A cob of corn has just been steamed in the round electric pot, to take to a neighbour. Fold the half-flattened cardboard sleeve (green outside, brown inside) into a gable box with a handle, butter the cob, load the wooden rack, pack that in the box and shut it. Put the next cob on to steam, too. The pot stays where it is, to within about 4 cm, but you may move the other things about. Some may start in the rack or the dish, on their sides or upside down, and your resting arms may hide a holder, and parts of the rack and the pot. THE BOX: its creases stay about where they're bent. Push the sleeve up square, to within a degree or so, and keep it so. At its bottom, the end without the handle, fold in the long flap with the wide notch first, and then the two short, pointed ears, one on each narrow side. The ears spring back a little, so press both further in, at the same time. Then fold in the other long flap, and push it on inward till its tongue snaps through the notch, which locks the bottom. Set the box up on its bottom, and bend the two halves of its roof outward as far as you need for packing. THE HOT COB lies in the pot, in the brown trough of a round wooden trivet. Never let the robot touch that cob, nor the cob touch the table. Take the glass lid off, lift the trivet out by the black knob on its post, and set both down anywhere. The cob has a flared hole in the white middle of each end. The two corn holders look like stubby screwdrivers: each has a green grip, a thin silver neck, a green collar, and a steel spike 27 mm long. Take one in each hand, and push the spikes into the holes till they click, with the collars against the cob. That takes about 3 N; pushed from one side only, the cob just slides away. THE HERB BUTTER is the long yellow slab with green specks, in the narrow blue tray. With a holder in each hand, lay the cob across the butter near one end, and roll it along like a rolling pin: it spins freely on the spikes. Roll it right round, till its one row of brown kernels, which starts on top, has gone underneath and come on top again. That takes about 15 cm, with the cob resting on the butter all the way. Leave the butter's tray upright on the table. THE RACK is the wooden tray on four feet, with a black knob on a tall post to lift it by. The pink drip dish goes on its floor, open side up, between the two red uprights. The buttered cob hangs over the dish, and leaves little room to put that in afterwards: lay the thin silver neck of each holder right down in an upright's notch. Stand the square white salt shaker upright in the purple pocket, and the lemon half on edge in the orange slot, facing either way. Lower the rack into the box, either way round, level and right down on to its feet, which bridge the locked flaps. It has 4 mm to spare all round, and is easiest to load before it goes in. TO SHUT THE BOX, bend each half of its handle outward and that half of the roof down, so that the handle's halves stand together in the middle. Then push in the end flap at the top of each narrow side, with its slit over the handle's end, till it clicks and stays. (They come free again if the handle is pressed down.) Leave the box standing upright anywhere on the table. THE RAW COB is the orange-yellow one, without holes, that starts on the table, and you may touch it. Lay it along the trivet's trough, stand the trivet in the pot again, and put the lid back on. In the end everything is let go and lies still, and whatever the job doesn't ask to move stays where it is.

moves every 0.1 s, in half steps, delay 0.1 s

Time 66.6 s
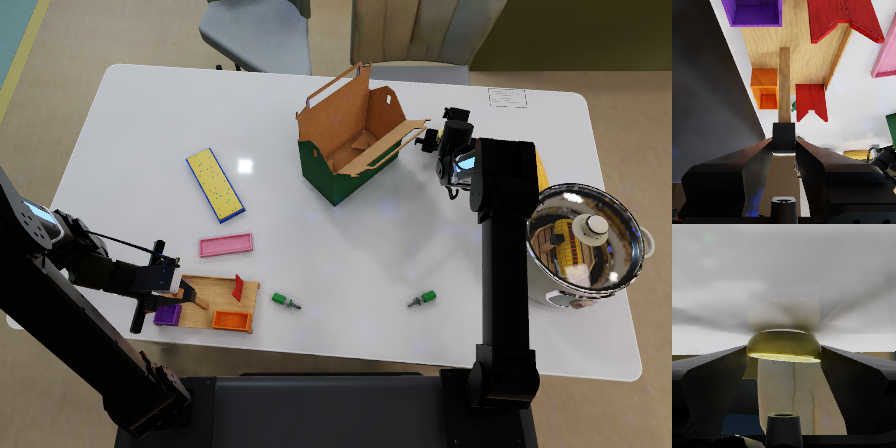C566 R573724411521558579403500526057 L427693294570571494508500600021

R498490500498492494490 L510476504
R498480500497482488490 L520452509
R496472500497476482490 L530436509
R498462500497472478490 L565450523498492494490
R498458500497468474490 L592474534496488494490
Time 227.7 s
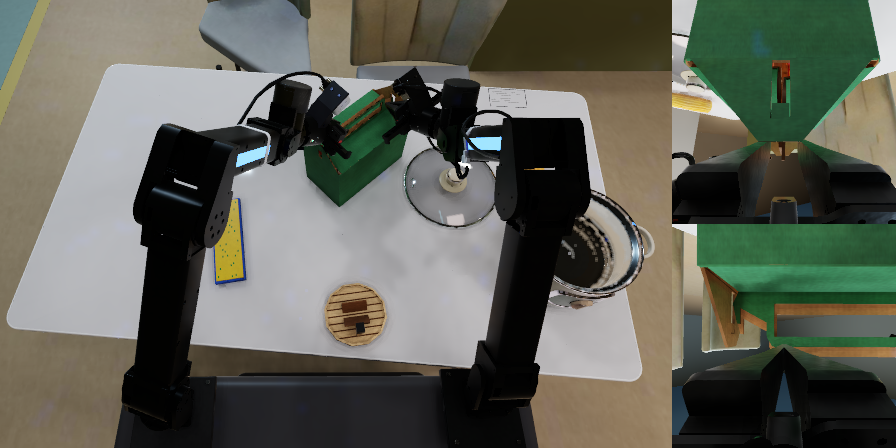C566 R523673396440541569425500434000 L500678383558562553432501574025

R461472518508496508500 L494506504
R469488521506498506500 L496506502
R477500515506500504500 L498506500
R490504510 L500506500
R494502508 L500506500
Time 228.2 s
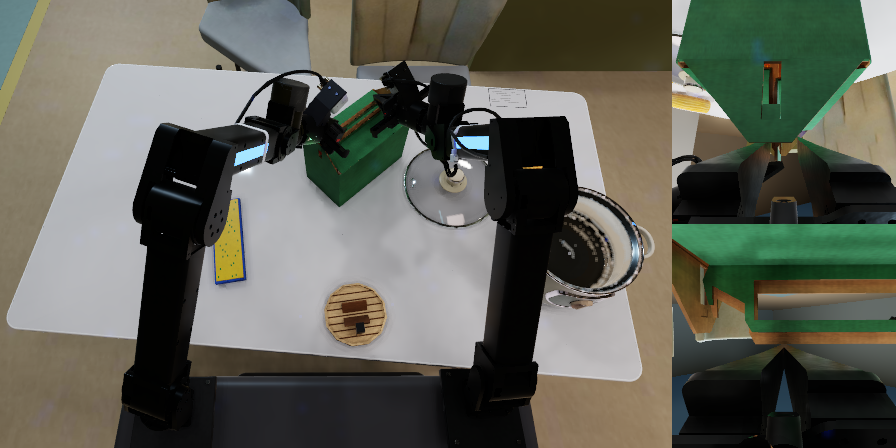C566 R517672399438536569426500433000 L500678383558562553432501574025

R498504506
R498508502
R498508502
R498510502
R498506502
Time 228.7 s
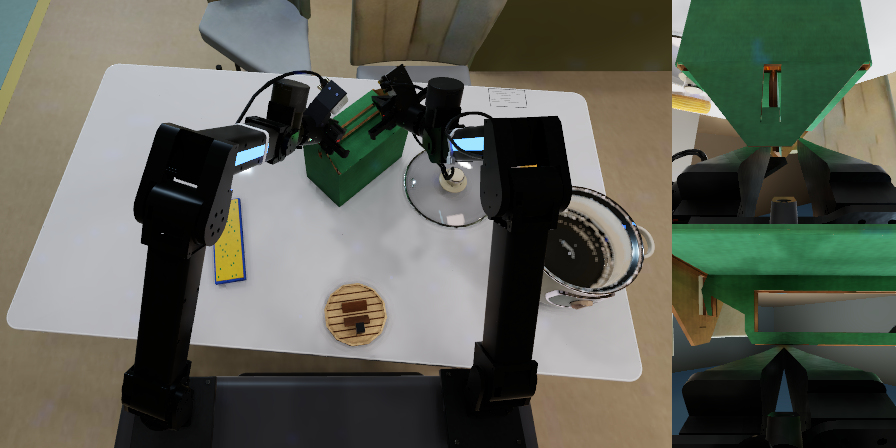C566 R517674400438535570426501433000 L500679383558562552432501574025

hold
hold
hold
R504482500 L504492494
R508464498 L506482490
R529464515 L497468482
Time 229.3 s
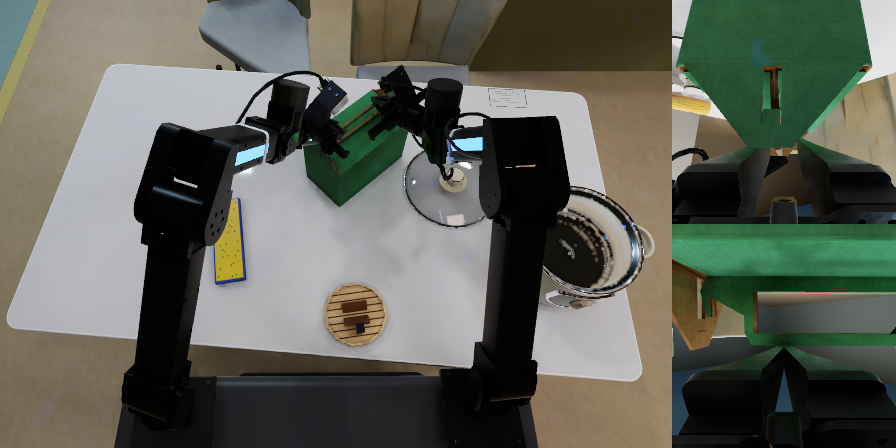C566 R517674399438536569426500433000 L500678383558563552432501574025

R548468534 L487456475
R562486543 L471462469502500500495
R560496541 L462472462500500500495
R556500539 L454486460500500500487
R554500541 L452490458502500500490
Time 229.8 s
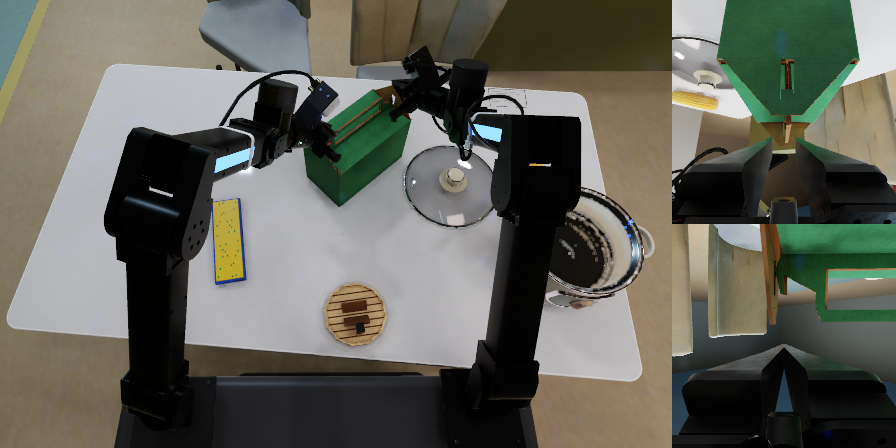C566 R531670410439535571424500434000 L493672375558563551432502574017

R535514526 L452494456504500500489
R516530509 L452494456504500498493
R498536500 L467506470504502500492
R494532500 L483518485502502502500
R496510502506496500500 L498528498500500504500
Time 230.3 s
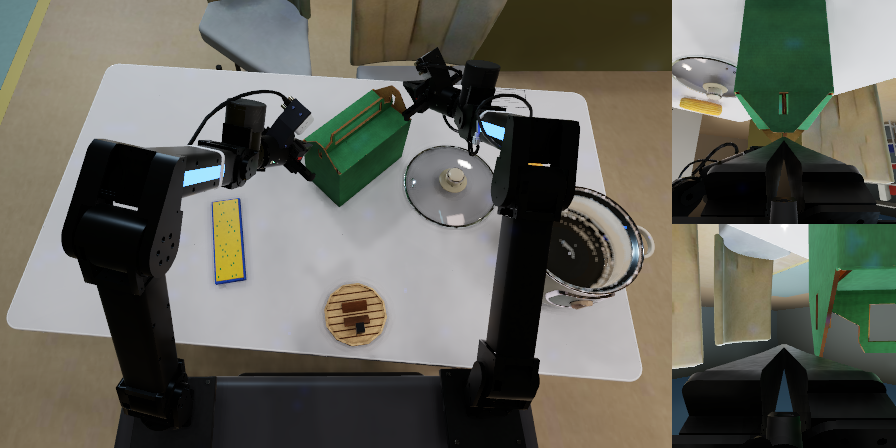C566 R535679413438537570425498434000 L483673366557563552432501574000

R498494502506496500500 L506536502498500504500
R498486502 L506524502
R498488502 L502504504
R498488502 L500494506
R500488502 L500494504
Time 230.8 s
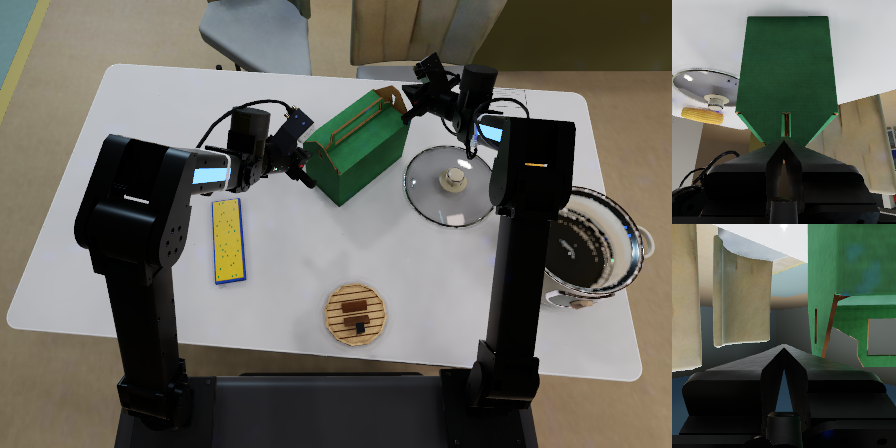C566 R535680412438537569425499434000 L484679366557565550433502574000

R498488502 L500494504
R498488502 L500496504
R498488502 L500496504
R500488502 L500496504
R500488502 L500496504
R500490502 L500496504
R500492502 L500496502
R500492502
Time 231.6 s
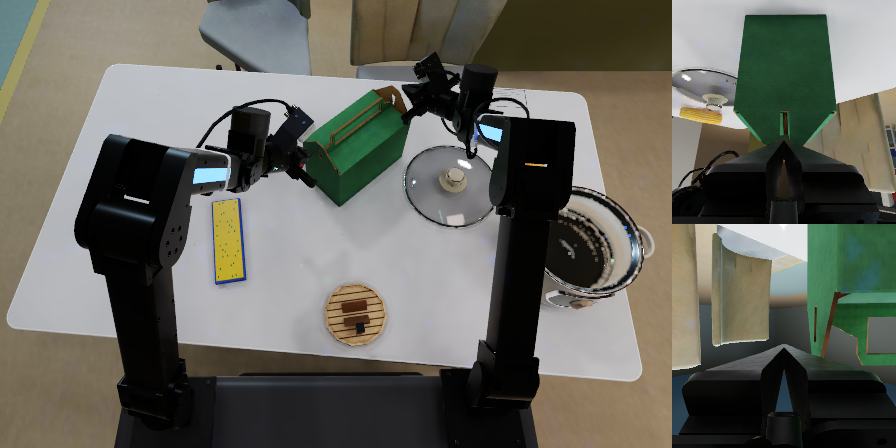C566 R535679413437536569426499433000 L484678366556565551432501574000

R500494500
R500494500
R502494500
R500494500
R500496500
R500496500
R500496500
R500494500
R500494500
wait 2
R500496500
hold
R494498494 L508500508
R487498485 L515498515
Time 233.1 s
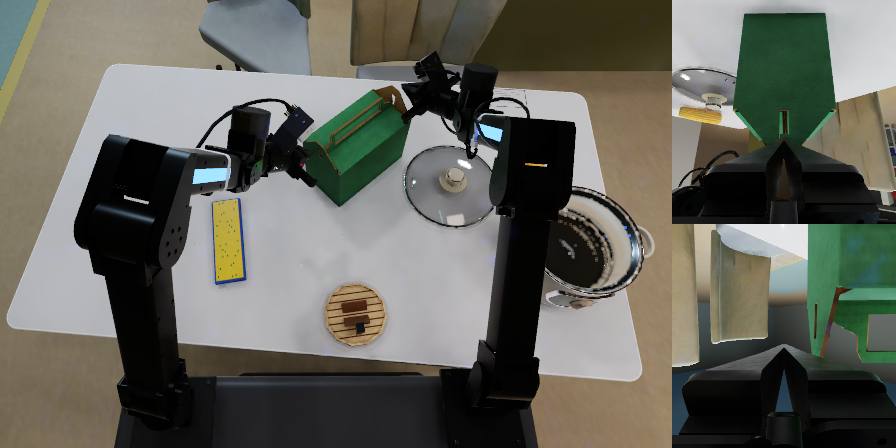C566 R535678412437535569426500433000 L484678367556565551432500574000

R479498483 L521500519
R475498483 L519506517
R477498483 L517508517
R479500485 L517506517
R483500487 L513508513
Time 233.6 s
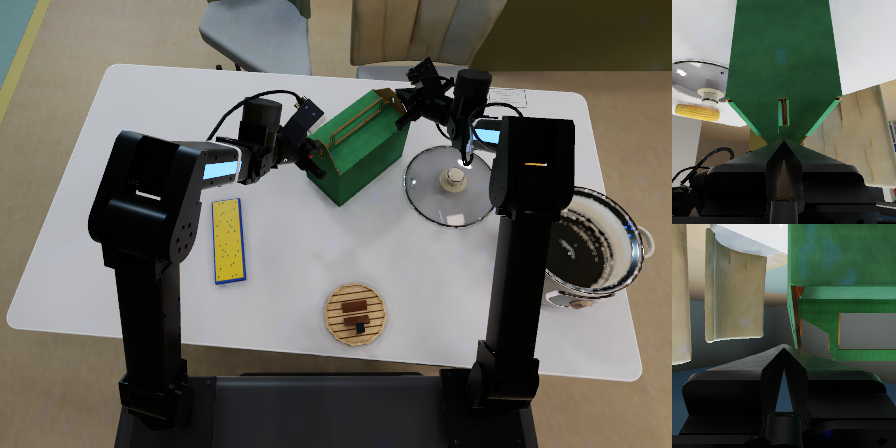C566 R531678408437535569426501432000 L489677371556564552433499574000

R482502489 L512508511
R484504489 L510510510
R484504489 L512510511
R484506489 L512512509
R484506489 L510512508
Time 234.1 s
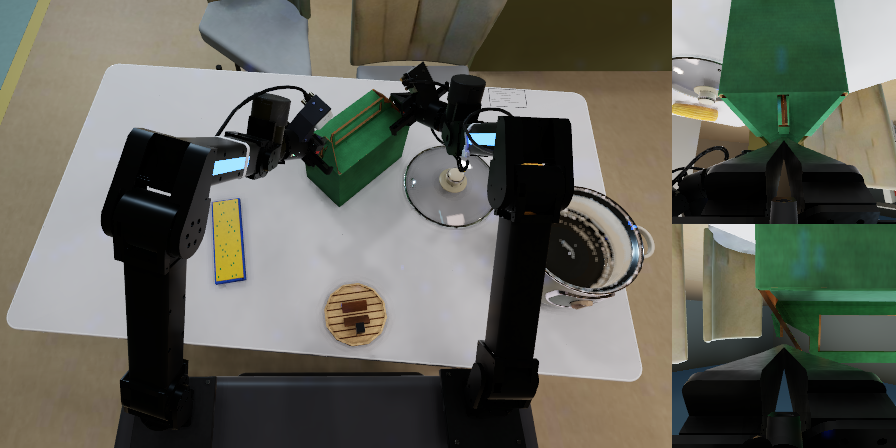C566 R528679405437535569426501432000 L492678374556565552433499574000

R486506491 L508512506
R488506493 L504510504
R488506493 L502508502
R488506493 L500508502
R498502502 L490502492
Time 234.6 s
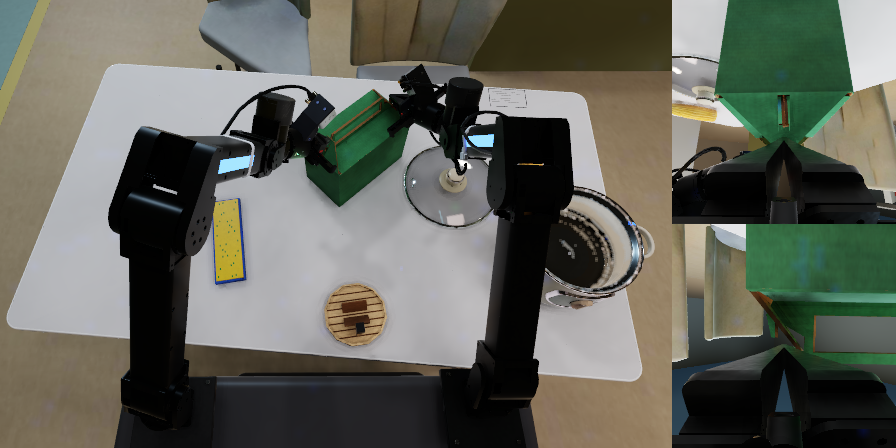C566 R527679405438534571425502433000 L493679375556565552433499574000

R508496510 L481496483
R515492517 L475492479
R523496519 L475486481
R523500519 L477486479
R521500519 L479486477
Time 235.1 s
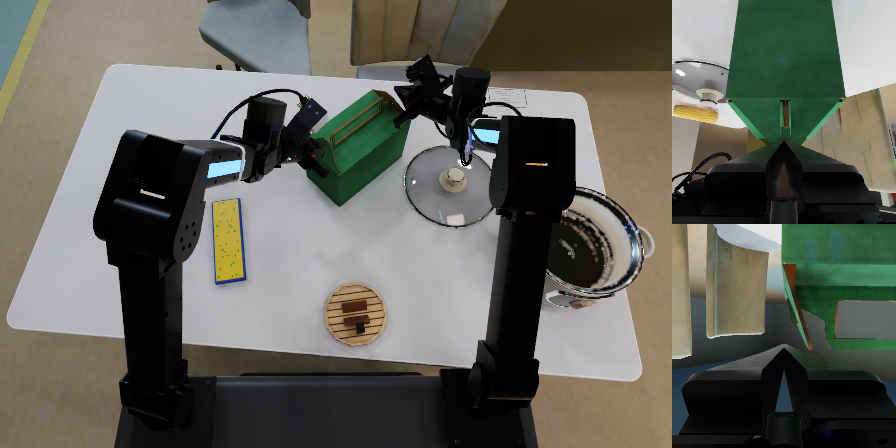C566 R531675409437534570426501433000 L488677370555566551432500573000

R514504509 L487490487
R504508500 L496494496
R498510498
R498508498
R496508498
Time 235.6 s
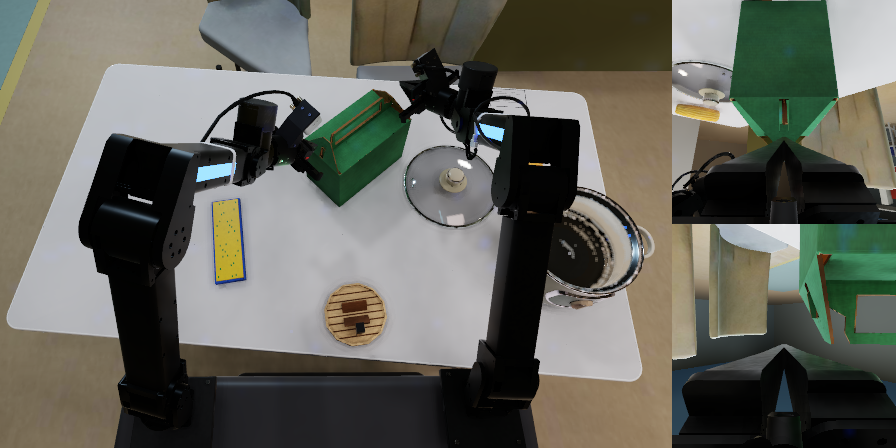C566 R533675411437534570426501433000 L487676369555565552432500573000

R498508498
R498508498
R498508498
R498508498
R498508498
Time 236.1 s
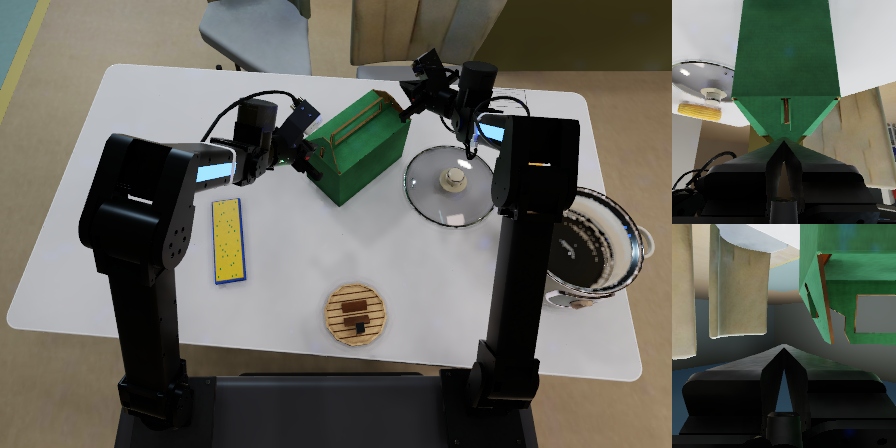C566 R533675411437534570426501433000 L487676369556565551433500574000

R498506498
R498504500
hold
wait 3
R504498492 L492494494
R513494485 L486486489
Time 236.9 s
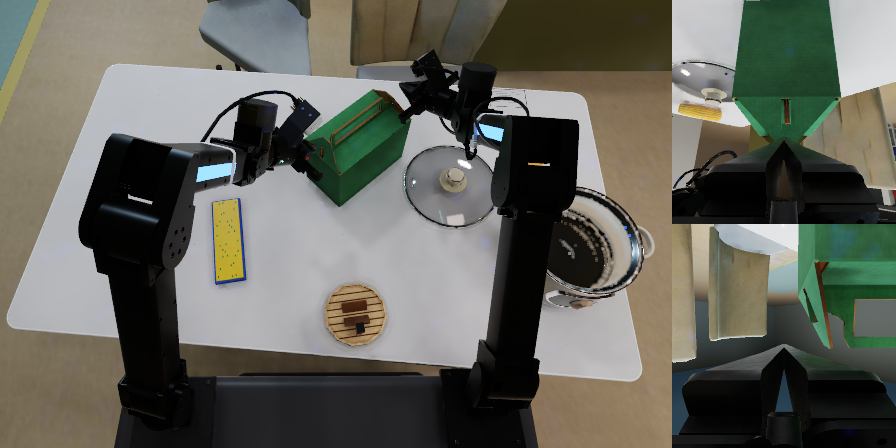C566 R533676410437535569426500433000 L487675368556565551433501574000

R529486471 L475476479
R544474464502502500500 L467468472
R570482463494510494514 L442472465498486500514
R586496464487514485508 L420480464496472502509
R604518467477522479513 L399494467496458502514
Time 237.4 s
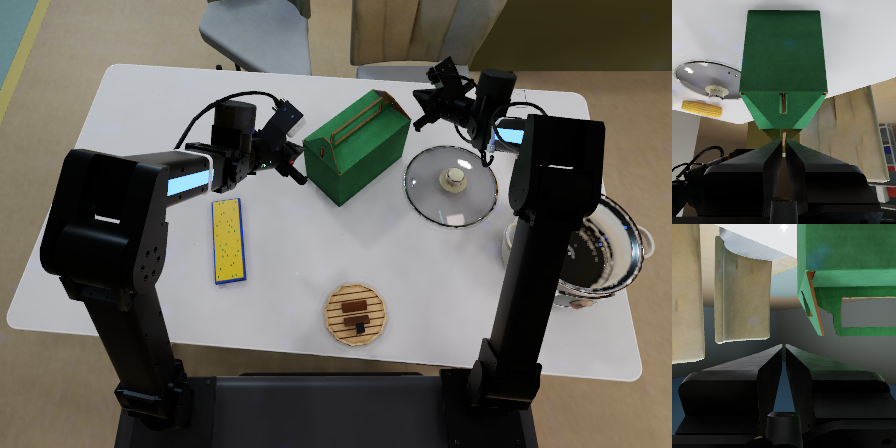C566 R544674402441540570423499436009 L476669361553566554428501569009

R612532469471526475508 L393498473496450502508
R614540469469526474515 L389502473496446502515
R614538467469526474511 L389500475496446502511
R614532469471526475515 L387500475496446502516
R613530471471526473510 L387500473496446502511
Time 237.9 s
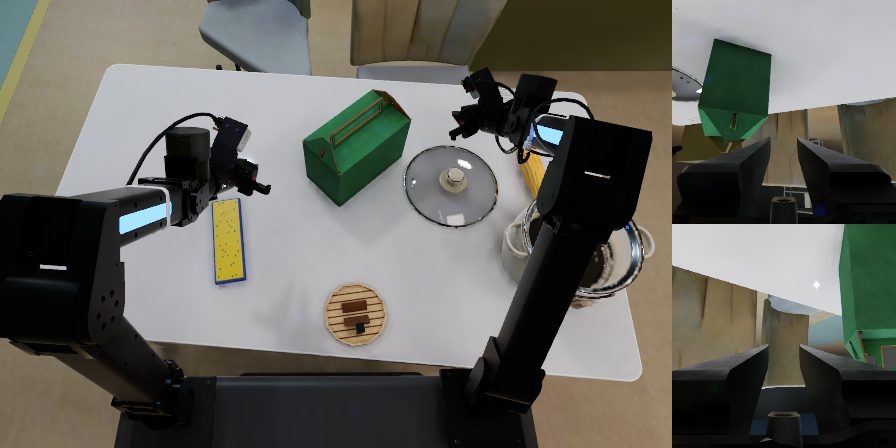C566 R570682395465566567412501452029 L450669353527569567407502536030

R613530471469526473515 L397500475498450502513
R614534469469528473511 L409500478498456502508
R612540463467528474515 L429498483498464502509
R614540463467528474511 L443498485498470502506
R614536463467526474515 L461500488498480502505
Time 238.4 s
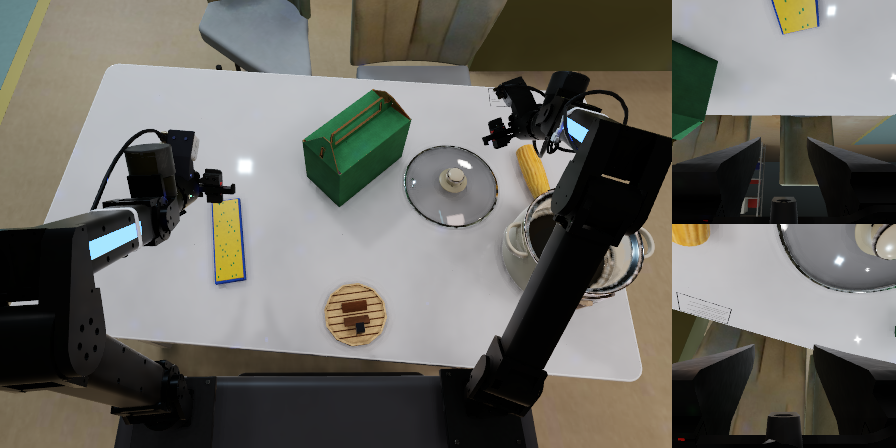C566 R596689389493584554405512470053 L431669347505571570400501506047

R614534463467526474511 L472502493500486502500
R600532465471524479513 L484500497500492502500
R588528466473522481508 L490498500500494500500
R569522473479518485508 L494498502
R555518477483514487505 L496498502
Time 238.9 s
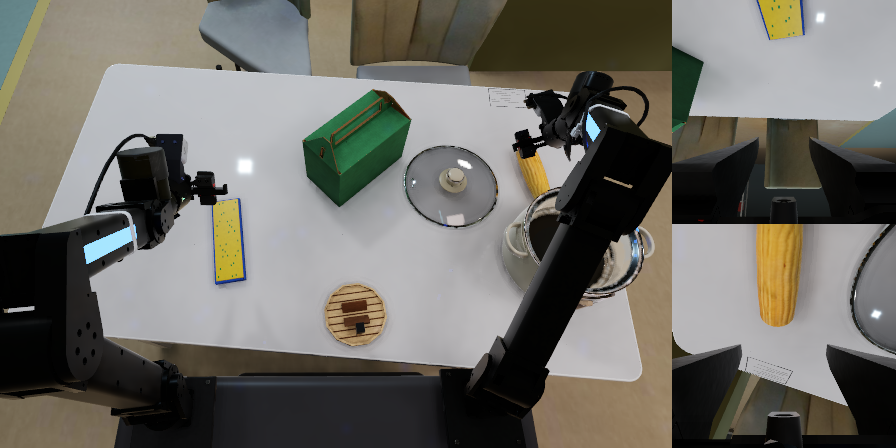C566 R618696383516593535404523483071 L428670346501572569400501501049

R537512484488510491500 L496496502
R525508487492508494500 L496496502
R512502493496506496500 L496498502
R508500494 L494498504
R506500496 L494498504
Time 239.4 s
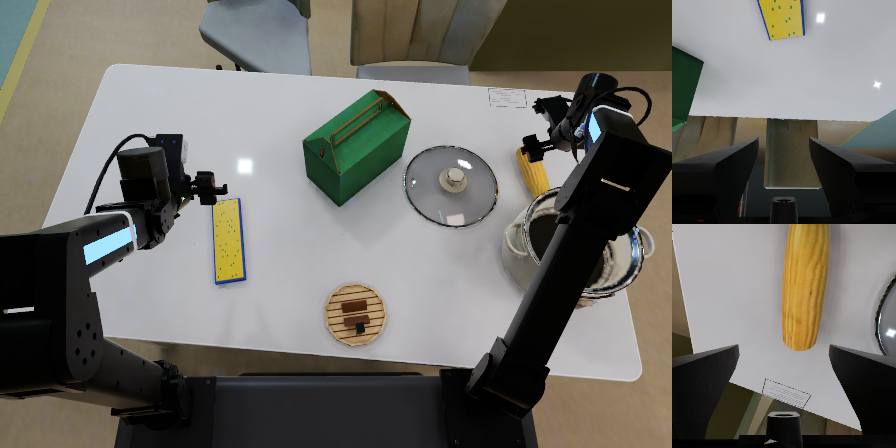C566 R623698381521593529404526486074 L428669346501572569400501501049

R504500496 L496498502
R504500496 L496496504
R504500496 L496498504
R504500496 L496498502
R504500496 L496498502
R504500496 L494498504
R504500498 L494498502
L496498502
L496496504
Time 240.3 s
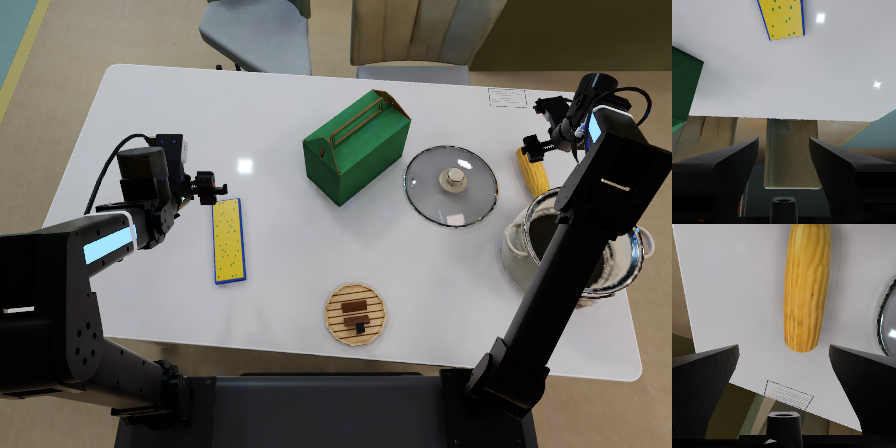C566 R623698381522593528404526487074 L428670346501572569400501501049

L496498502
L496498502
L496498502
L496496504
L494498504
L494498502
L496498502
L498496504
L496498502
L496498502
L496498502
L496498502
L496498502
R498516498 L496496502
R498532496 L496498502
R498544496 L496498502
R498546496 L496498502
R498542498
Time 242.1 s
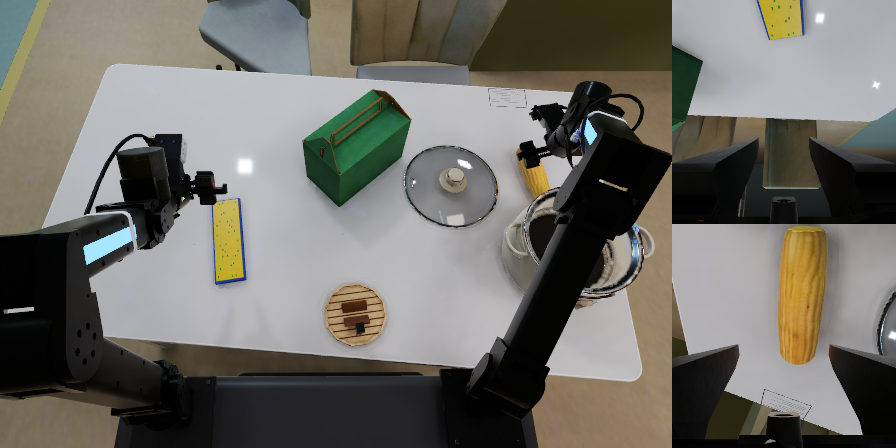C566 R623704380521594528404526487074 L428669346501572569400501500049

R498542500
R498540500
R498536500
R500526502
R500518502
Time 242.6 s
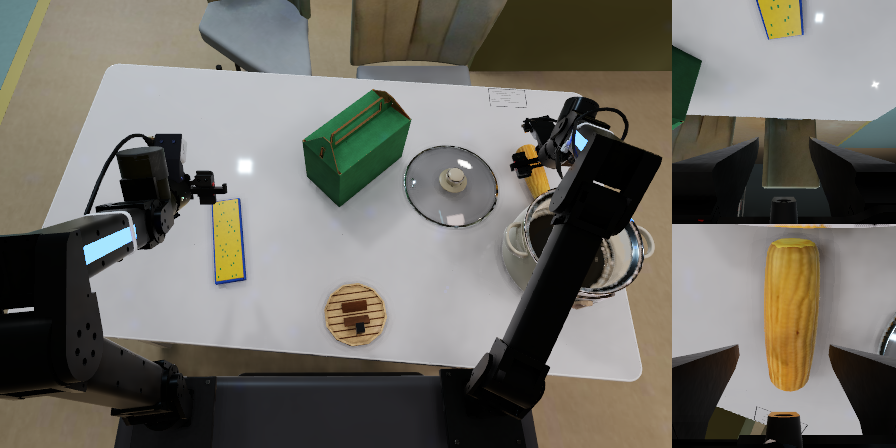C566 R623713379522594528404526487074 L428669346500572570400501500049

R502516504
R502518506
R504530506
R506538508
R506534508
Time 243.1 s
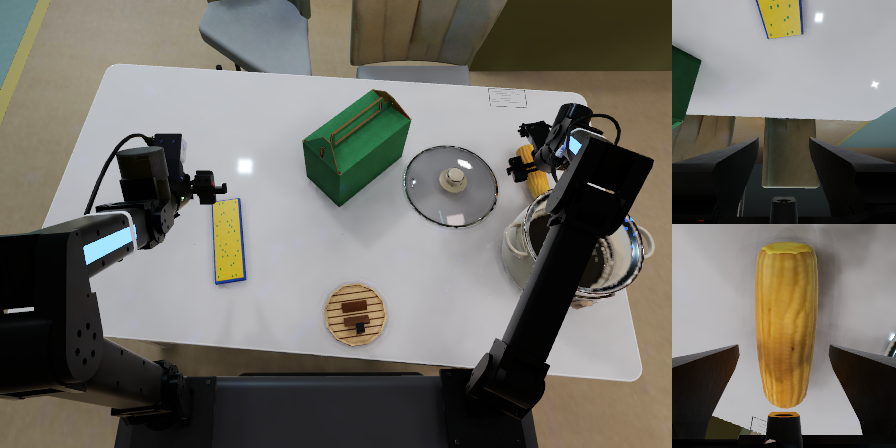C566 R623719380522594528404526487074 L428669346500572570400501500049

R504526506
R504510506
R502502506
R502498504502498500460
R500498504502498500460
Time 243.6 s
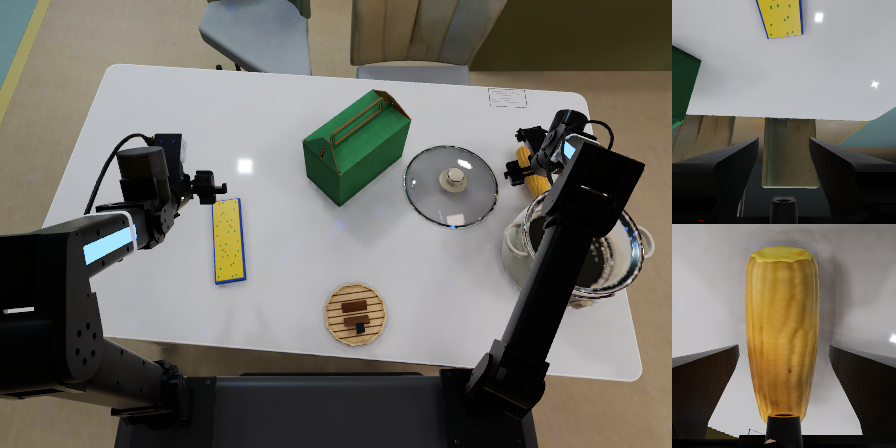C566 R623723381522594528404526487061 L428669346500572570400501500049

R500500502500498500460
R500500502500498500460
R498500502500498500460
R498498502500498500460
hold
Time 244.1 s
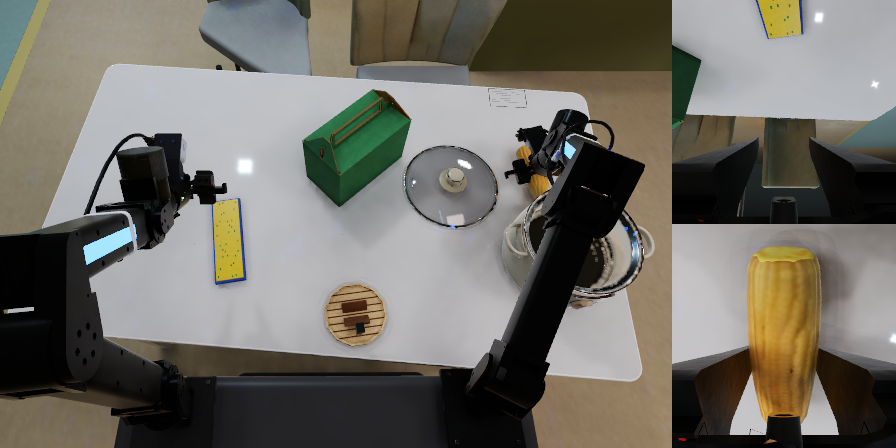C566 R624723381522594528404526487047 L428669346500572570400501500049

hold
hold
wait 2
R496484504
R492466504502498500490
R480442501502496502490
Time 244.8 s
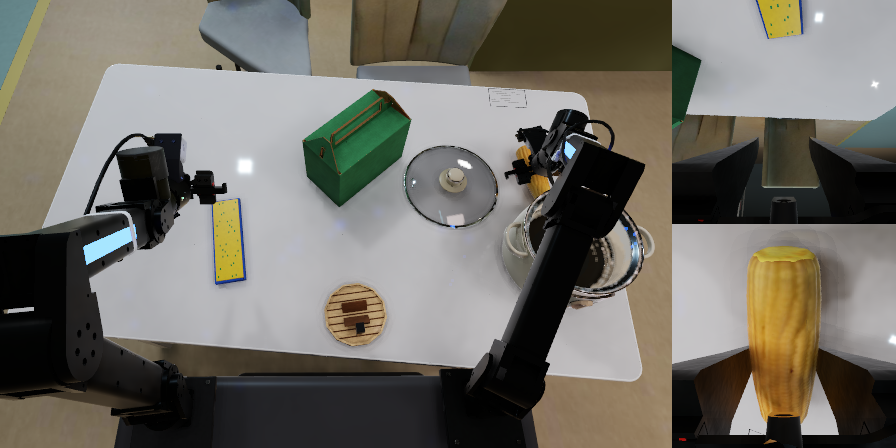C566 R623721380521594527404526486047 L428669346500572570400501500049

R474422503504494504490
R436434497501486514490
R402452487501478522490
R381470470497472526490
R382472464497470524490
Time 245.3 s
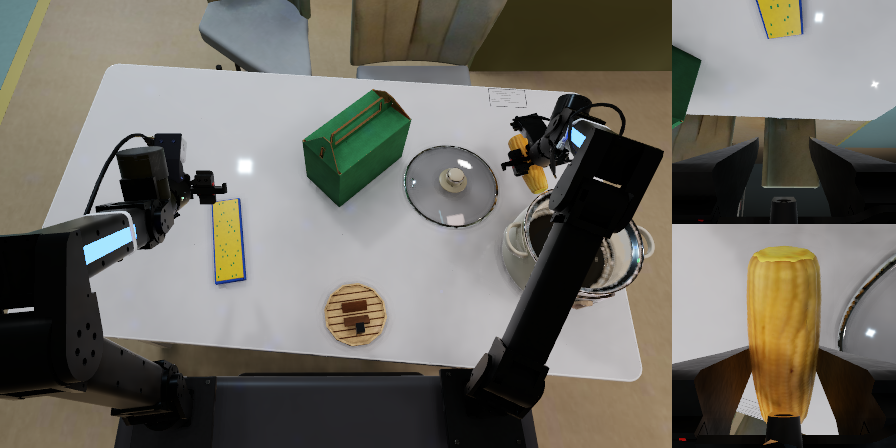C566 R608708377507596529404515475047 L428669346500572570400501500049

R392472455495468522490
R396474449495468522490
R397482441491468520490
R397488435489468518490
R397492429489464518490
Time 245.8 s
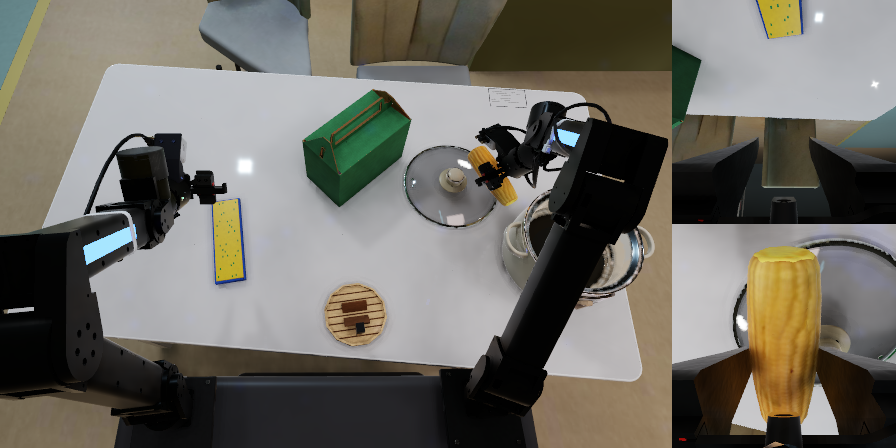C566 R584704364487597521412498452047 L428669346500572570400501500049

R401496425487462515490
R403500425487462511490
R404502423488464509490
R404502421490462510490
R406502421490460508490
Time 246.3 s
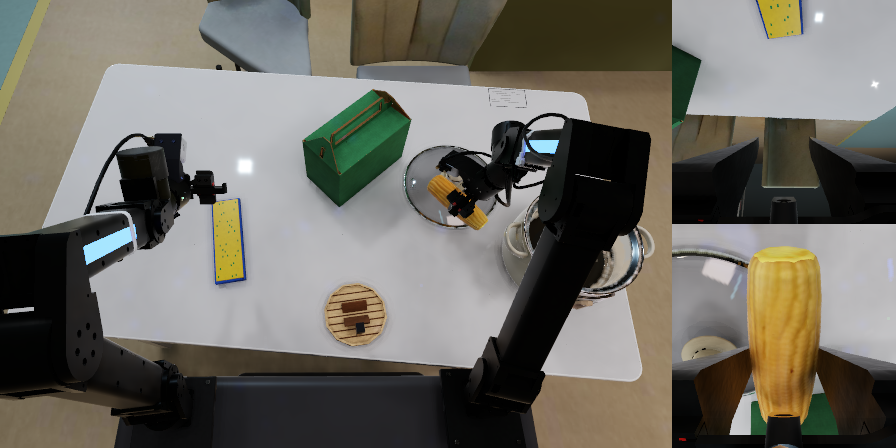C566 R561705346475597505430485430047 L428669346500572570400501500049

R408502422490458506490
R408502422492458506490
R412500418494460504490
R412500418496460504490
R414500418498458502490
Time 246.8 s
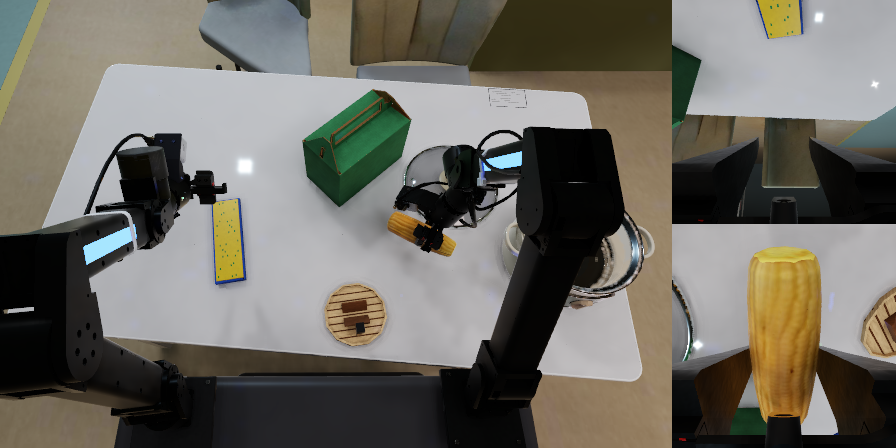C566 R540706327473596489457478412047 L428669346500572570400501500049

R416500418498456502490
R418500416500456504490
R418500416502456506490
R418500416502456506490
R416498416502456508490
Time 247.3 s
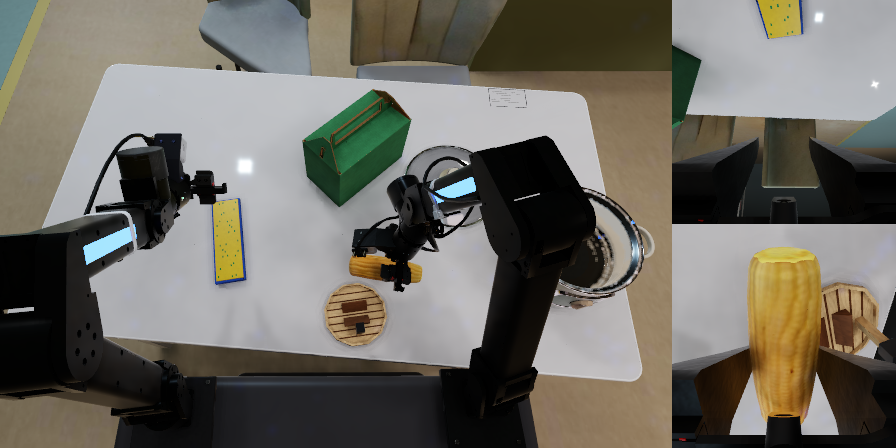C566 R520707308477595480492478403047 L428669346500572570400501500049

R435506433502466508490
R452516448502476506490
R472520467500486504490
R479520475500490504490
R489514483
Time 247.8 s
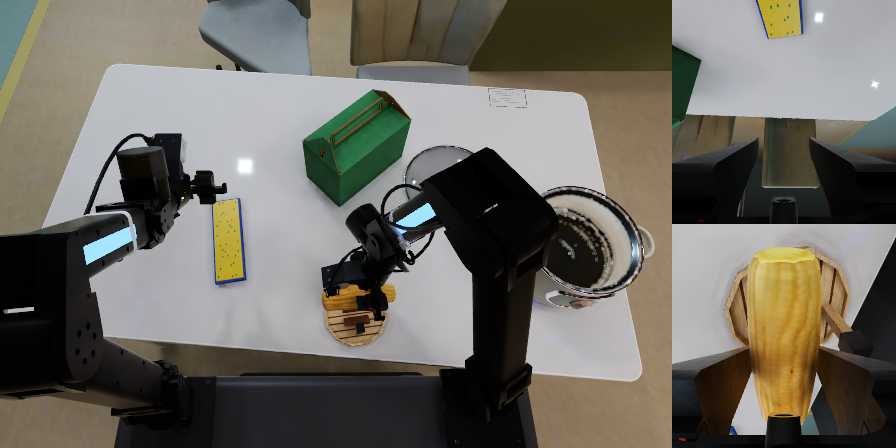C566 R509711297478595478512480403047 L428669346500572570400501500049

R493508486
R496502490
R498498490
R498498490
R498498490
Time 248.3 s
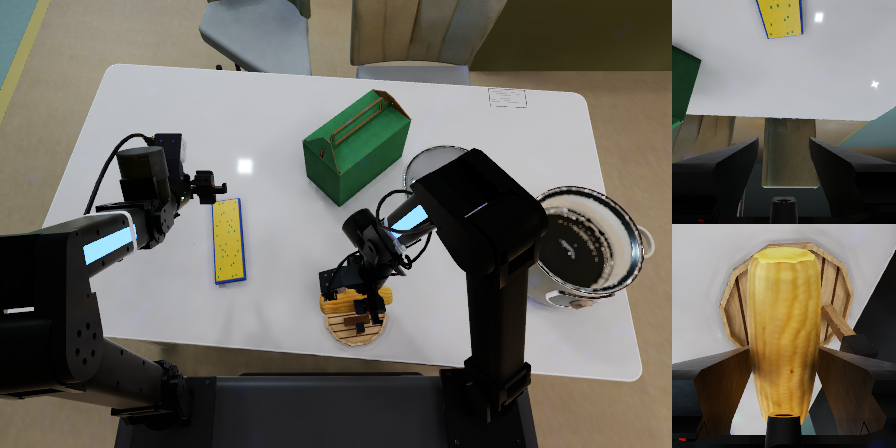C566 R508712296478595478513481403047 L428669346500572570400501500049

R498498490
R498496490
R498496492
R500496494
R500498494
R498498494
R498496494
R500496494
R500496494
R498498494
R498498494
R498496494
R500496494
R500496494
R498496494
R498498494
R498496496
R498496496
R498496494
R498496494
R498496494
R498500492
R498502490496502504490
R498504490496504504490
R498506492496504504490
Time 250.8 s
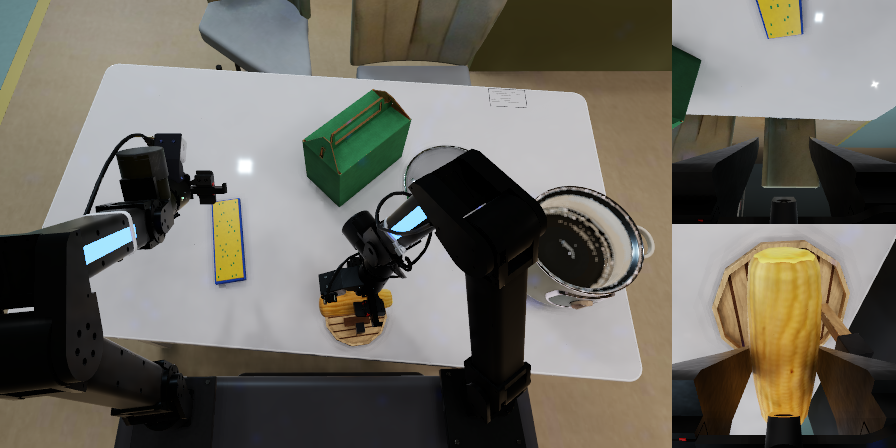C566 R508712295477595477512479403047 L428669346500572570400501500049

R498516494
R500528496
R502526498
R500518500
R498508502
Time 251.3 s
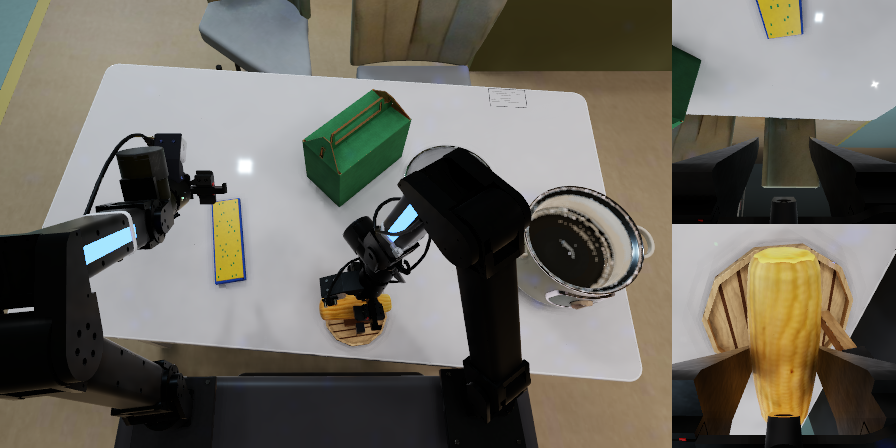C566 R508717294476594476511478403047 L428669346500572570400501500049

hold
R500500500500500500514
R502500498500500500512
R502500498500500500509
hold
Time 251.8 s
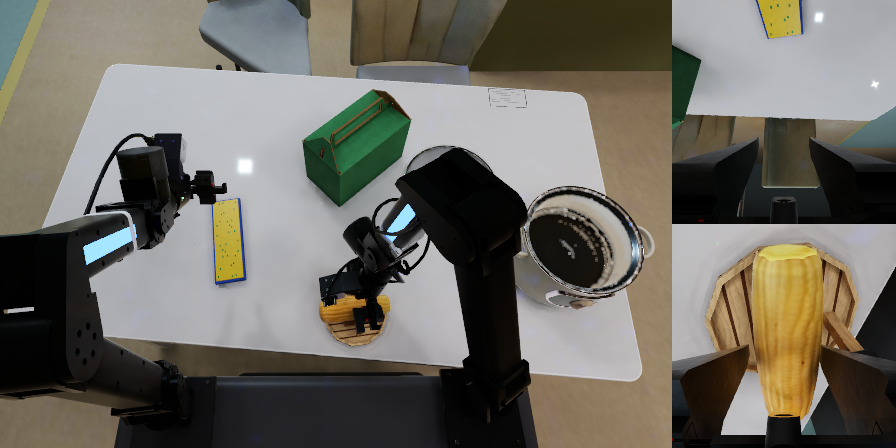C566 R508718294476594476511479403057 L428669346500572570400501500049

hold
hold
hold
hold
hold
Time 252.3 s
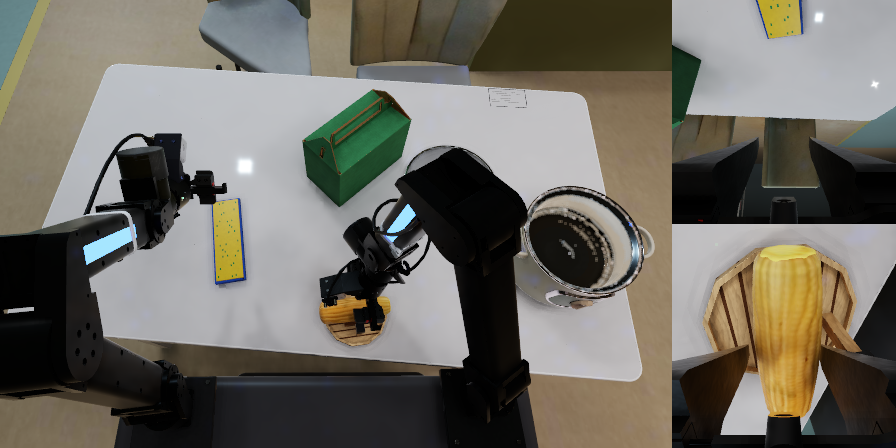C566 R508718294476594476511478403057 L428669346500572570400501500049

hold
hold
hold
R502484502
R504468502
R508442504
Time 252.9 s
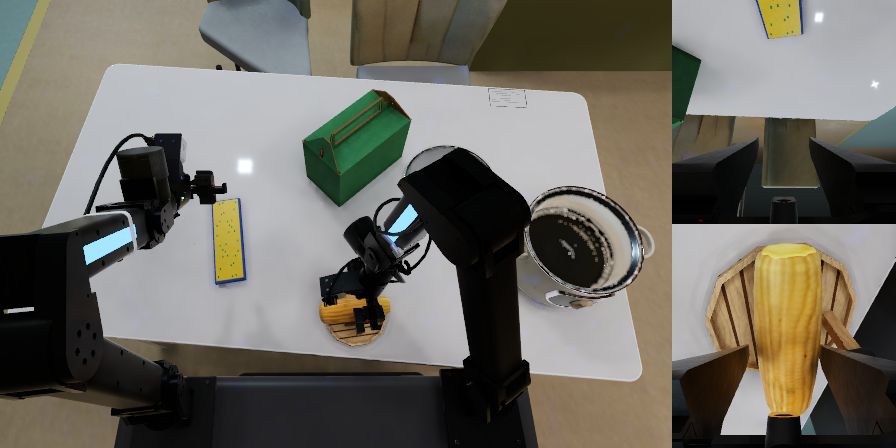C566 R508715295475594478511480403057 L428669346500572570400501500049

R512426503
R513434489496480502500
R509450476494462506500
R505472472493444512500
R501486474493434516500
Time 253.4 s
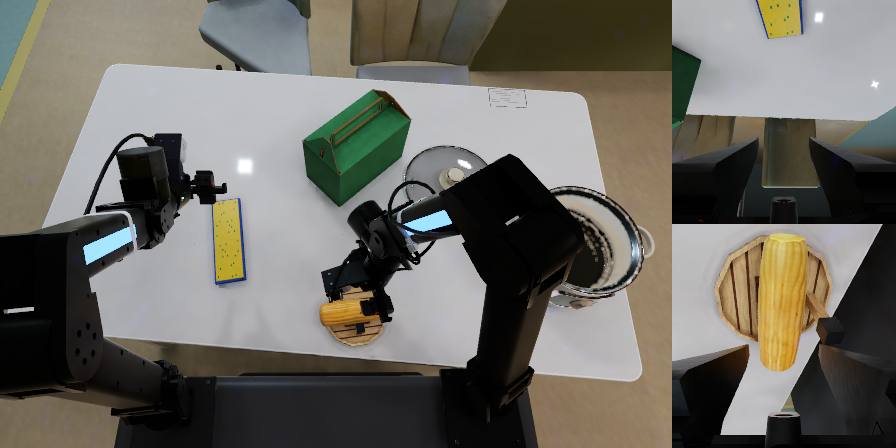C566 R510702294476593472529480407057 L428669346500572570400501500049

R501494474493428516494
R501498474493428516494
R501498472495428516494
R501500472495428516500
R501500472493426516500
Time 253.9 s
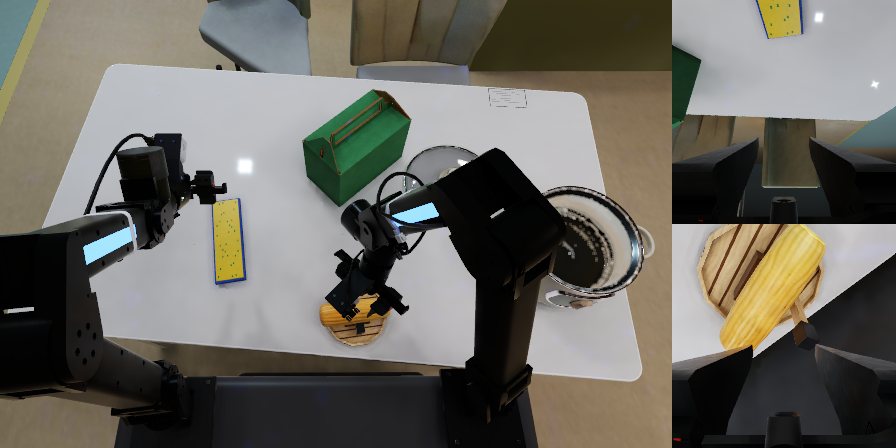C566 R509701290483590459576485436050 L428669346500572570400501500049

R505500474493426516500
R507500474495426514495
R509502474495428514495
R509502476496434510500
R509500478494442508500
